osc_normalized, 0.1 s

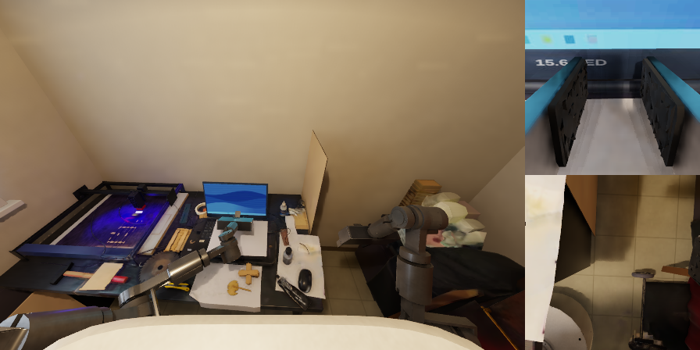R 468 -366 181, 35 0 -94, -1 -100 0, 94. L 706 129 63, 79 -5 -61, -6 -100 0, 29. Base. Camera 57 0 828, 81 0 -58, 0 -100 0

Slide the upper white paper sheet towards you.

[0.000, 0.000, 0.000, 0.000, 0.000, 0.000, -1.00, 0.000, -0.002, 0.001, 0.000, 0.000, 0.000, 0.40, 0.000, 0.000, 0.000]
